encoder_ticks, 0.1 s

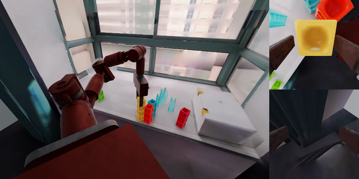R joints 113 -77 -85 -78 17 53 -9, 613 -404 -99, 76 1 -65, 1 -100 0, 94. L joints -10 31 -16 -111 -104 110 -36, 377 478 159, 1 0 -100, -33 -95 0, 69. Torso joints 480. Base. Head 58 33. Camera 78 45 589, 43 71 -55, 86 -52 0
3328,1168,1076,1157,2244,2651,1941,94,1939,2396,1862,780,865,3304,1636,69,480,0,0,2048,2712,2422

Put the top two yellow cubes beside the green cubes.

3328,1168,1076,1157,2244,2651,1941,94,1953,2390,1865,771,877,3290,1638,70,480,0,0,2048,2711,2422
